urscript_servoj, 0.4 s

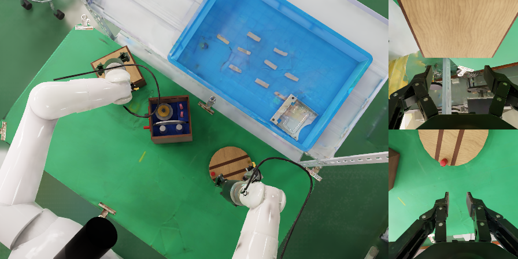R joints 139 -60 -127 60 -48 -79 127, 394 -206 189, -6 20 -98, -33 -93 -17, 29. L joints -121 71 120 -59 106 77 -19, 538 415 134, 24 50 -83, -91 42 -1, 80. Camera 329 -141 1539, 13 10 -99, 60 -80 0
servoj([2.4346, -1.0508, -2.2213, 1.0417, -0.8378, -1.3848, 2.2231]) # right
rq_move(177) # right
servoj([-2.1172, 1.2477, 2.0931, -1.0370, 1.8429, 1.3397, -0.3388]) # left
rq_move(37) # left

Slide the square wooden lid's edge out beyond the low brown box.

rq_move(174) # right
servoj([-2.1105, 1.2430, 2.1043, -1.0442, 1.8580, 1.3321, -0.3396]) # left
